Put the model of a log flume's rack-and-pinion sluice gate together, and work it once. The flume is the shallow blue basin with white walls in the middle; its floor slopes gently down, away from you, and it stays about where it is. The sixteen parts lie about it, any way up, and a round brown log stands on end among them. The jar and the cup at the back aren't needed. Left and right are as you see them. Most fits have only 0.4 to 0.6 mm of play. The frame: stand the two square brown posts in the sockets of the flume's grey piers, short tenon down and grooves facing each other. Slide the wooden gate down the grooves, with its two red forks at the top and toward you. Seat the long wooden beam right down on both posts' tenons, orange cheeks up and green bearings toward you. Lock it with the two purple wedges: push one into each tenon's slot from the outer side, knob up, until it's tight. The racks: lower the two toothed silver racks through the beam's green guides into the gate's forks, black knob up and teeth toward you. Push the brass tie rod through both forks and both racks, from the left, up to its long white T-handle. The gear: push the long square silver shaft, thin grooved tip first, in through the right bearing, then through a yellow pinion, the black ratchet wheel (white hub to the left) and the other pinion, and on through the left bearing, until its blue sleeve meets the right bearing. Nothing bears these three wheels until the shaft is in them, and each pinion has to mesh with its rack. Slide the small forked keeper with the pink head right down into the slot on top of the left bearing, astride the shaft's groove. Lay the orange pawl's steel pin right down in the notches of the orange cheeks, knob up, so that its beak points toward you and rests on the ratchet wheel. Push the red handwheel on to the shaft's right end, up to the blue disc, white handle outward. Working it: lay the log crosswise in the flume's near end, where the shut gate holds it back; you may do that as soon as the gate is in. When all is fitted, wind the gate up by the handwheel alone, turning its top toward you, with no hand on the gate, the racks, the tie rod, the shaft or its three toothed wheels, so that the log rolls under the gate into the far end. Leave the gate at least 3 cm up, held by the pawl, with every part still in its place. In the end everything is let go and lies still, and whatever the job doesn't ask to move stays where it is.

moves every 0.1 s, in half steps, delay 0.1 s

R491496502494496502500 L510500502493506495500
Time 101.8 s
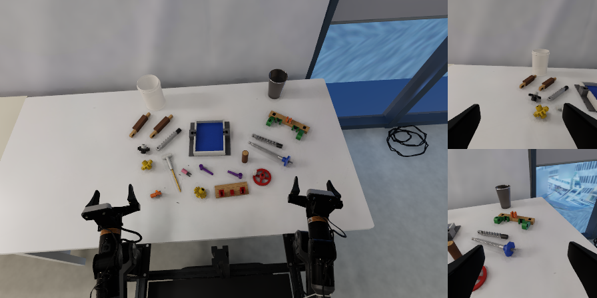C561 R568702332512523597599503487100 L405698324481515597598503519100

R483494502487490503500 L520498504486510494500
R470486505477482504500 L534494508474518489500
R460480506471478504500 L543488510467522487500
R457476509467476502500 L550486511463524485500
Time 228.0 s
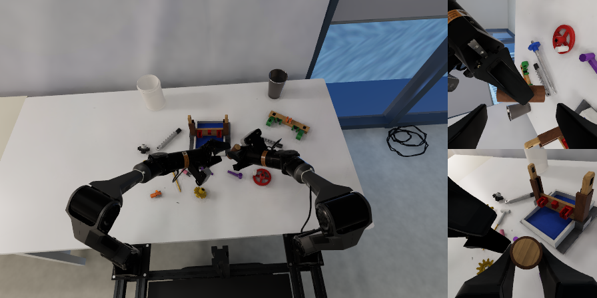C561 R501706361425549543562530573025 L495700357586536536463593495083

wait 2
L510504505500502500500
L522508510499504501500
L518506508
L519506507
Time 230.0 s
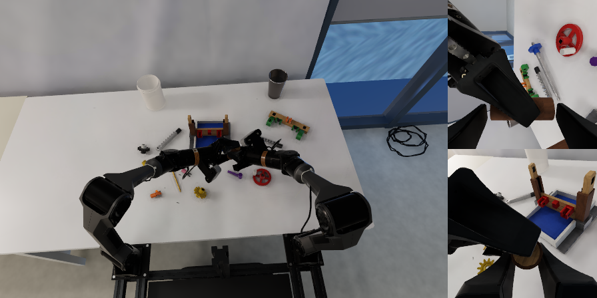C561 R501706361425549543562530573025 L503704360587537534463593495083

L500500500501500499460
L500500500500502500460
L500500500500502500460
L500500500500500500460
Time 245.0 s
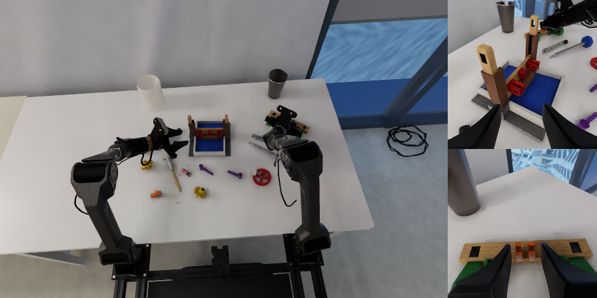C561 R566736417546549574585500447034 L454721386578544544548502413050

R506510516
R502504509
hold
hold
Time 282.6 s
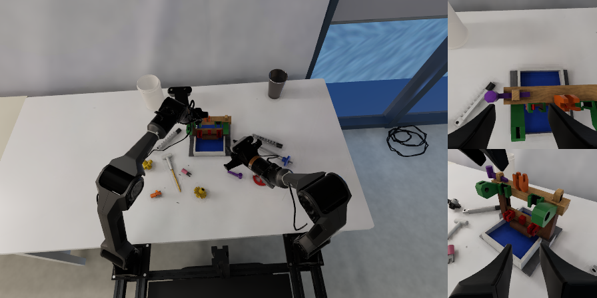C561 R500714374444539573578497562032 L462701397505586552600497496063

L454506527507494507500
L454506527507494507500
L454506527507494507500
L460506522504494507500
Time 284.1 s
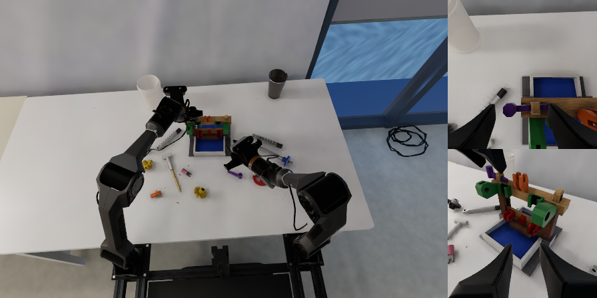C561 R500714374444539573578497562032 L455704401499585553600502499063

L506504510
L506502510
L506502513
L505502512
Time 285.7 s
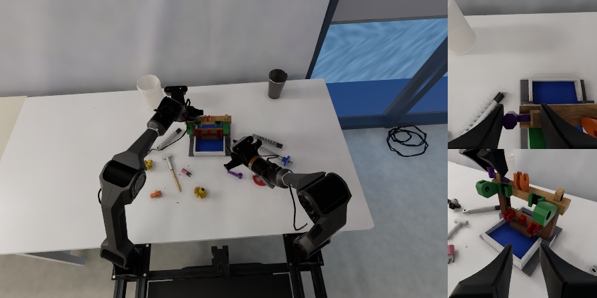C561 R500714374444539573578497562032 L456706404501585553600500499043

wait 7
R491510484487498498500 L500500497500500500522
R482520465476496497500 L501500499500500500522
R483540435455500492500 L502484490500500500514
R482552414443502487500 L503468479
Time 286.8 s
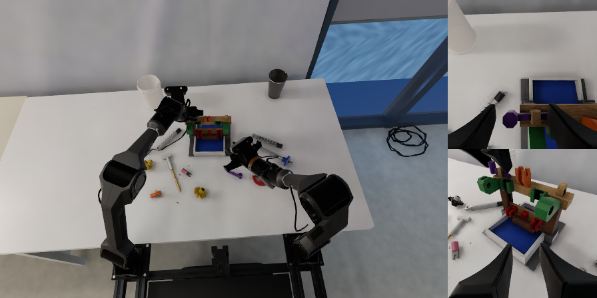C561 R499716371444545570578501563032 L456707404500585553600500499063

R503554404438512478500 L503450473
R521552401438520472500 L503432470
R541540413448526469500 L513416446509508492495
R542524442465528475500 L515434457509508492495
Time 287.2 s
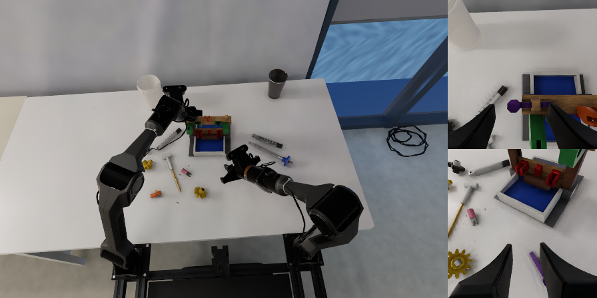C561 R500724355454571554582511556032 L455701400499586551600501499063

R557516450472536471500 L523430439511512488500
R560524474482536471500 L548468428514520477493
R563536490486538469500 L572500412520530466493
R542540505493526480500 L588532424527530458493
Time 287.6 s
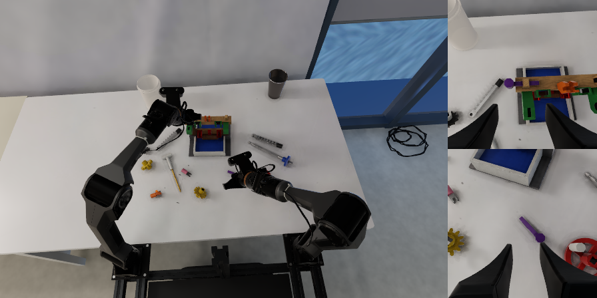C561 R508727347474584548592506538032 L458694389508583555600496491055

R519542512497514487500 L590550439530526455500
R505530509498504491500 L571554453532516458500
R500518506 L550552460535508461500
R499510501 L526550475537498467500
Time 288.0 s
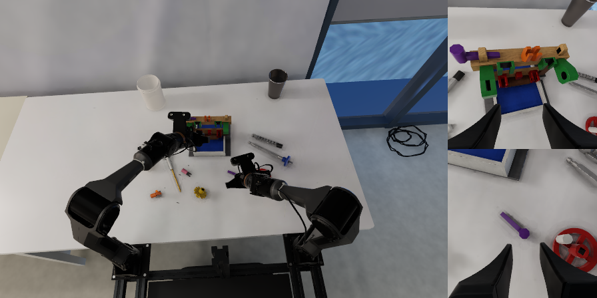C561 R512732348484586548595501530032 L470706377532572561595478476050

R499506501 L509552486539492471500
R499506501 L501558510535486477500
R499506501 L501570528532486482500
R499504501 L502558530525490486500
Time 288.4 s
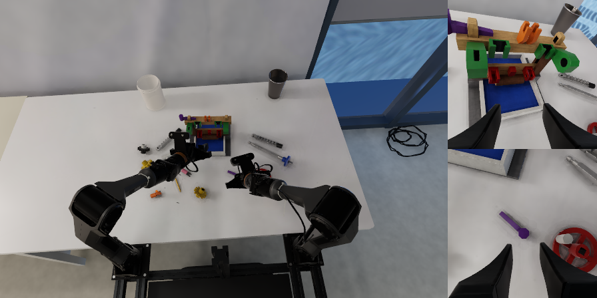C561 R512733348485586548595500530032 L472718375539556573592471474050

L503538521519492488500
L504512510512496492500
L503498503507498493500
L500494500503498495500
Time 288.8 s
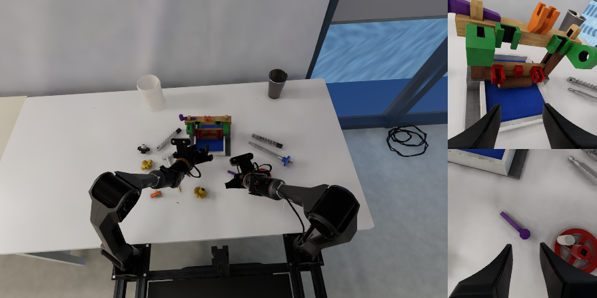C561 R512733348485587548595500530032 L472725378538548579592470474050

L500496500503498495500
hold
hold
hold
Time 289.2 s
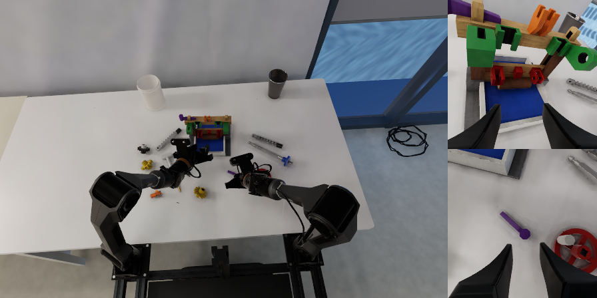C561 R512733348485587548595500530032 L472725378538547579592469474050

hold
hold
hold
hold
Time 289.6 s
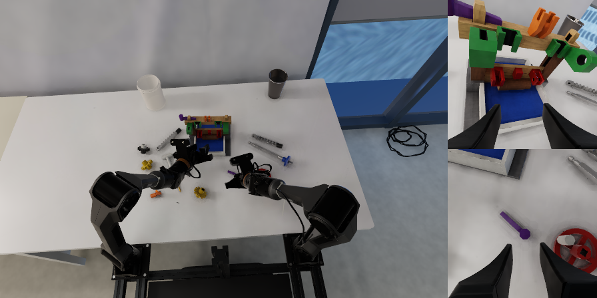C561 R512733348485587548595500530032 L472724378538546580591468474050

R498510507
R495522512
R495528518
R490528519
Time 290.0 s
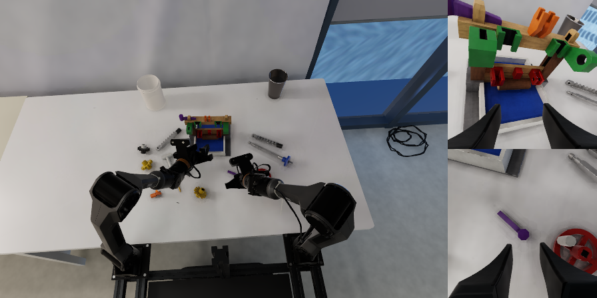C561 R512736349487587547595498530032 L472725378538546580591468474050

R489524521
R490524519
R492520515
R492516512
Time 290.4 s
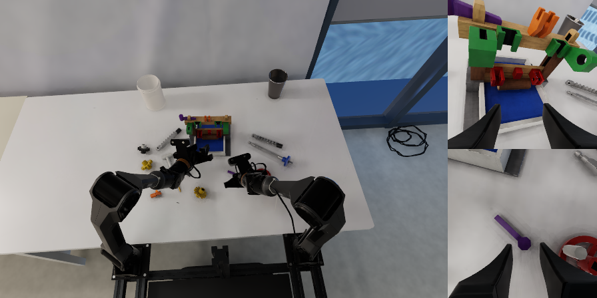C561 R511740352487587548595498531032 L472725378538546580591468474050

R494512511
R495510510
R497506505
R497504503
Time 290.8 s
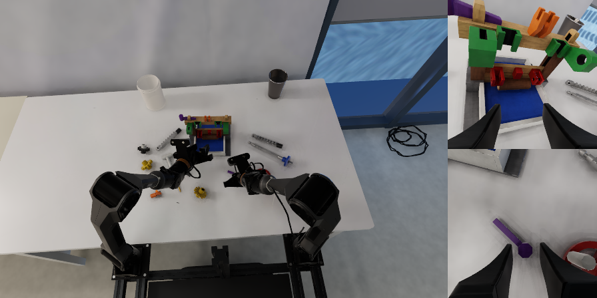C561 R510742353486587548595498531032 L472725378538546580591468474050

hold
hold
hold
hold
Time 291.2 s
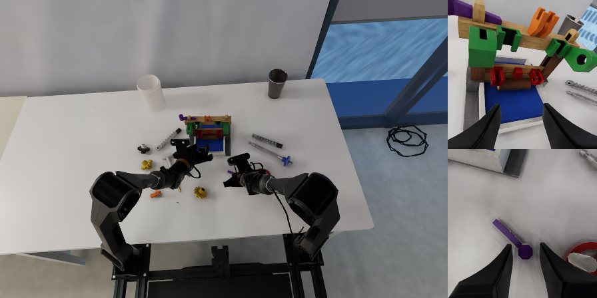C561 R510743354486586548595499531032 L472725378538546580591468474050

R499500501500500503469
R501500501500500503469
R501500501499500501483
R501502499500500500485
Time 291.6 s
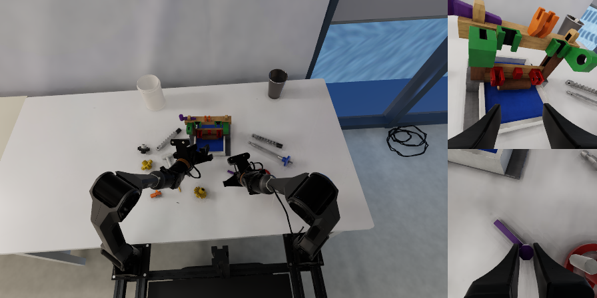C561 R510743354484586548595500531016 L472725378538546580591468474050

R501502499499500499485
R500500497500502500485
R501492499
R501482499
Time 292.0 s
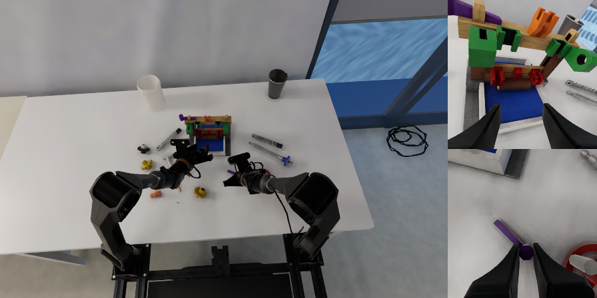C561 R510743354485586548595500530016 L472725378538546580591468474050

R500472500
R499464501
R498456504
R500454506
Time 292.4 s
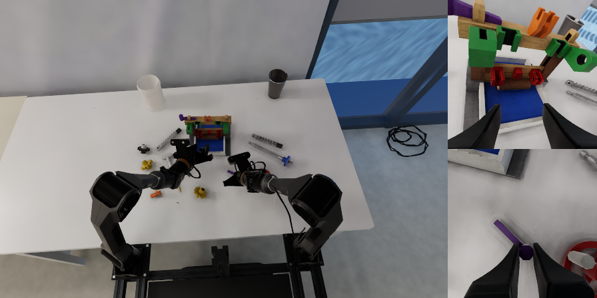C561 R510739353484587547595501530016 L472725378538546580591468474050

R501454504
R500456503
R500466503
R500478503
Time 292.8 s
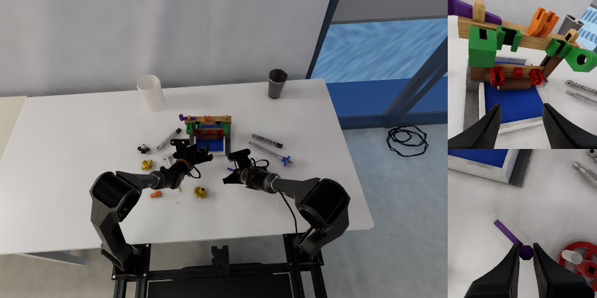C561 R510734353485587547595500530016 L472725378538546580591468474050

R501486501
R500486503
R498486504
R498488504
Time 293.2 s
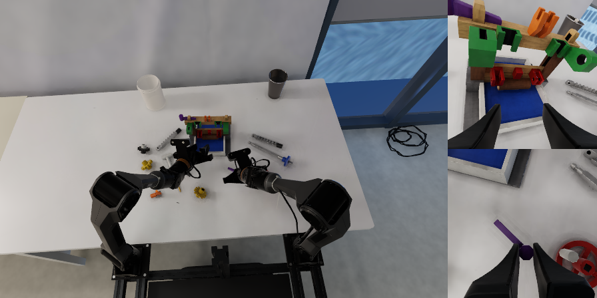C561 R510734353485587547595500530016 L472725378538546580591468474050

R500490503
R500494503
hold
hold
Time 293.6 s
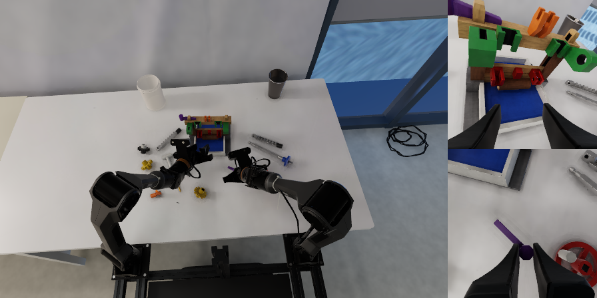C561 R510733354485587548595500530016 L472725378538546580591468474050

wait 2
R501474501
R501450504
R501418531501504499490
R502400557502504496490
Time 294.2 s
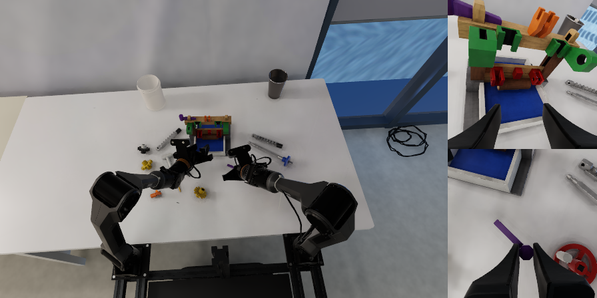C561 R510727355485586548595500530016 L472725378538546580591468474050

R507392580500504494490
R509390588
R517402595
R522418600496496496490
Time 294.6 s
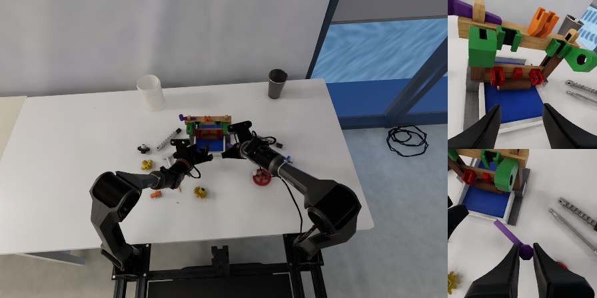C561 R510707369487585551596499527016 L472725378538546580591468474050

R533450615497492497490
R539474626500488500490
R522518612500488500490
R503552594501488501490
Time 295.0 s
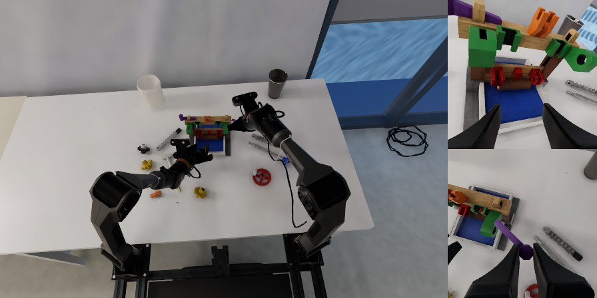C561 R515697388485585550595499530016 L472725378538546580591468474050

R483560556500492500490
R473550530
R478526514
R484512509
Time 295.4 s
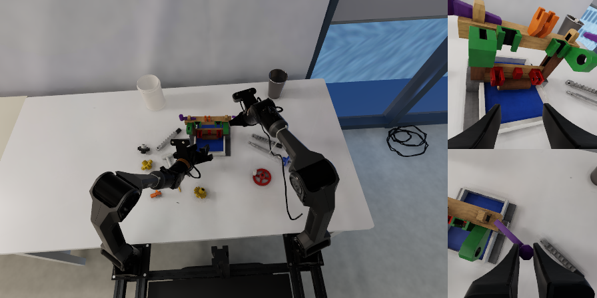C561 R515705396484586548594499534016 L472725378538546580591468474050

R490510506
R493510507
R494510505
R494510505
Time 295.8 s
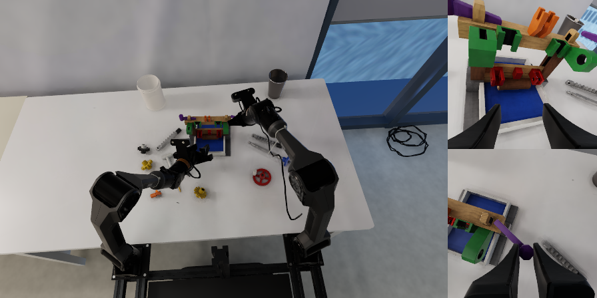C561 R514705397483585549594499535016 L472725378538546580591468474050

R496510504
R497508503
R501506501
hold
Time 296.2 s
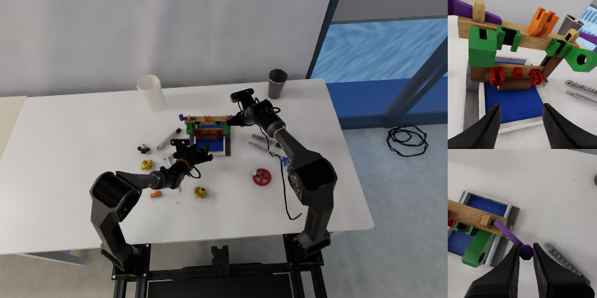C561 R513706397482585550594499534016 L472725378538546580591468474050

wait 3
R497506500
R492512500497502500490
R490510498
R488506495
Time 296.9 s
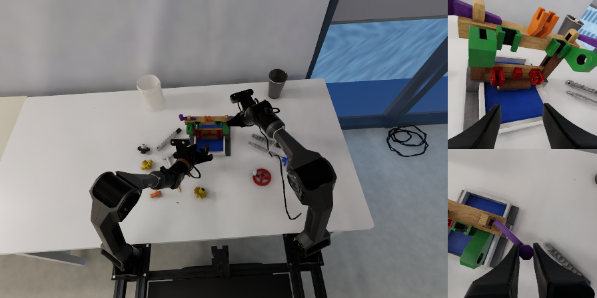C561 R513707397483585549594499534016 L472725378538546580591468474050

R488498495
R489494494
R492494497500498500490
R496496498
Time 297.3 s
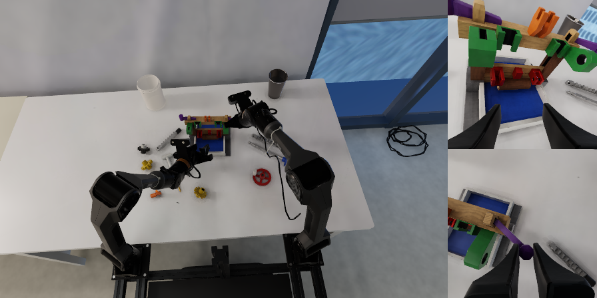C561 R511708396483586549594499534016 L472725378538546580591468474050

R497496500
R497498500500496500490
R496498501
R496498501500494500490
R496498501500494500490
R496498501499492501490
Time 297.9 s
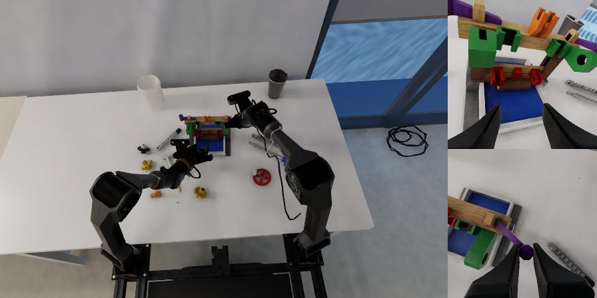C561 R511708397483586549593498536016 L472725378538546580591468474050

R494498502499492501490
R494498502499490501490
R494498502499490501490
R494498502499488501490
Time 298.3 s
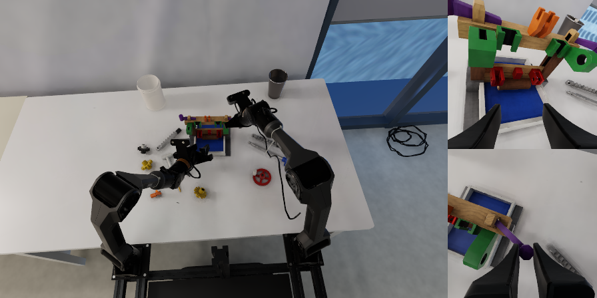C561 R511708397481586548592498539016 L472725378538546580591468474050

R494498502499488501490
R494498502499488501490
R496498501499490501490
R496498501499490501490
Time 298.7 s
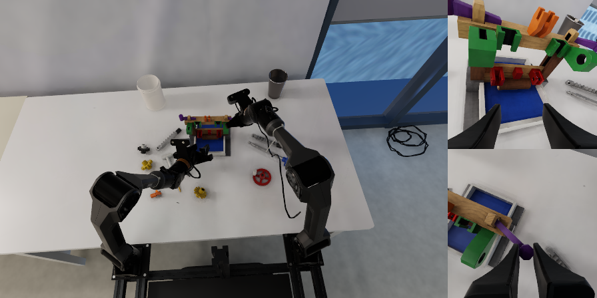C561 R511708398479586547589497545016 L472725378538546580591468474050

R494498502499490501490
R494498502499488501490
R494498502497490503490
R493498501497490503490
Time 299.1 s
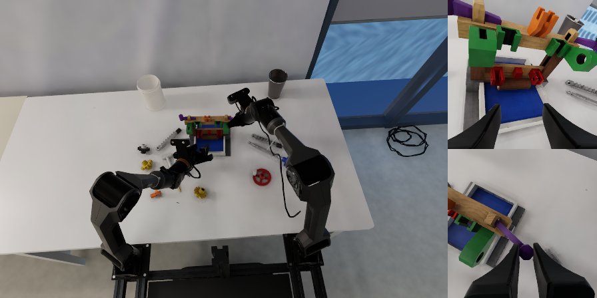C561 R511708399476586546586497550016 L472725378538546580591468474050

R493498501497492503490
R492498500500492503490
R492498500500494503490
R492498500500494503490
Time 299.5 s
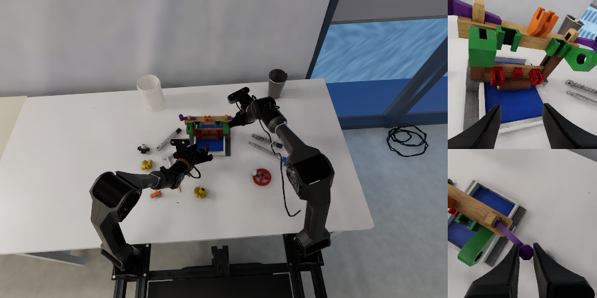C561 R511708400475586545585497553016 L472725378538546580591468474050

R492498500498494504490
R490498501498494504490
R490498501499494501490
R492496500499494501490
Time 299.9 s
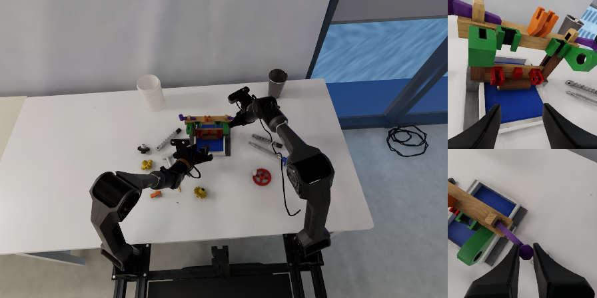C561 R511708400473586543583498556016 L472725378538546580591468474050

R492498500499494501490
R493498501499492501490
R493498501499492501490
R493498501500494500490
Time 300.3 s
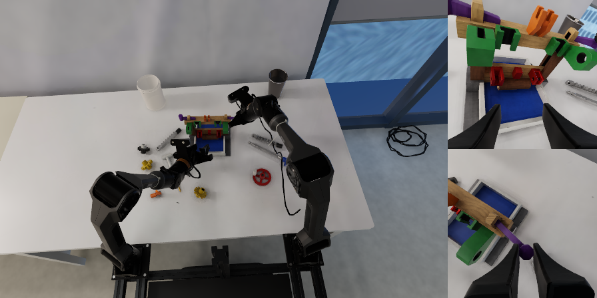C561 R511708400472586542582498558016 L472725378538546580591468474050

R493500501500494500490
R493500501501494501490
R493500501501494501490
R493500501499494501490
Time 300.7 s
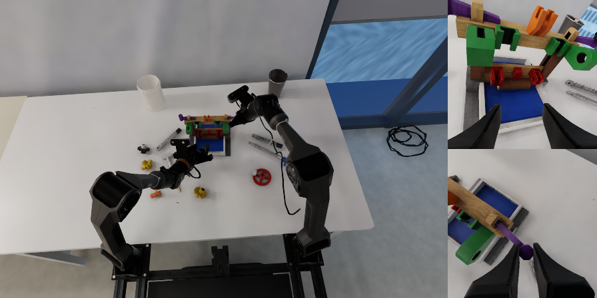C561 R511708401471586542580498560016 L472725378538546580591468474050

R493500501499494501490
R493500501499494501490
R493500501500494500490
R493500501500492500490
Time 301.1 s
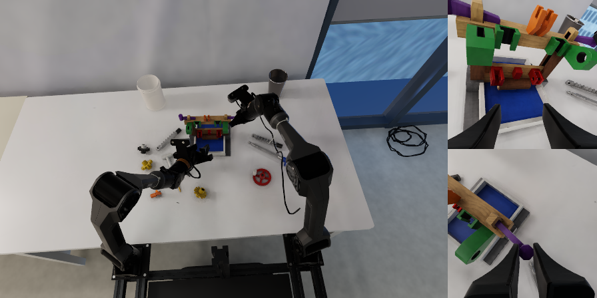C561 R511708401470586541578498562016 L472725378538546580591468474050

R493500501500492500490
R494500500499494501490
R494500500499494501490
R494500500499494501490
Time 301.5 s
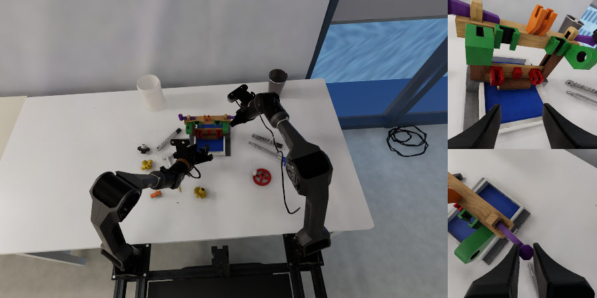C561 R510707402469586540576498565016 L472725378538546580591468474050

R496500501500494500490
R496500501500494500490
hold
hold
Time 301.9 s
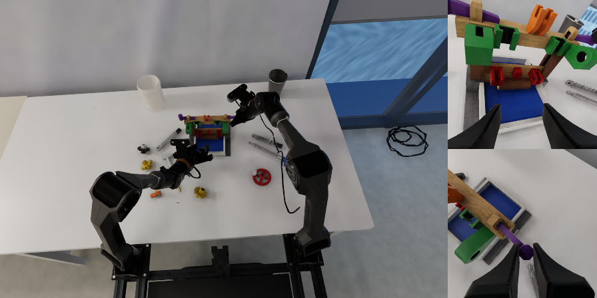C561 R510707402467586539574498567016 L472725378538546580591468474050

hold
hold
hold
hold
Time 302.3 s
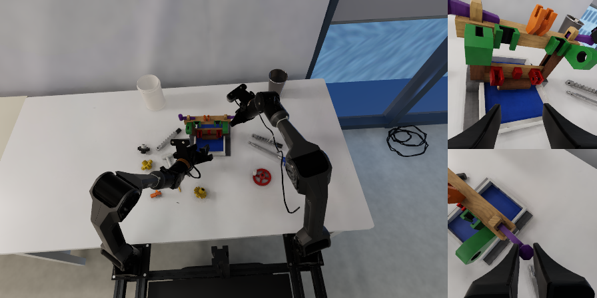C561 R509707402467586539574498567016 L472725378538546580591468474050

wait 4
R504502502
R504500502
R494500502499498499490
R487498503499496499490
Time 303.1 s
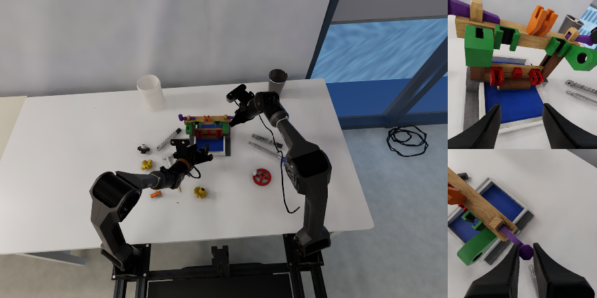C561 R509708402466586538574499568016 L472725378538546580591468474050

R483498502
R483496502499496499490
R489496502
R490494501
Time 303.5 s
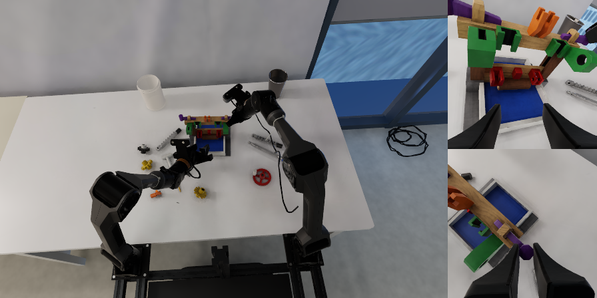C561 R505708402465587536571499570016 L472725378538546580591468474050

R490494501
R487492501
R489494499
R494496500
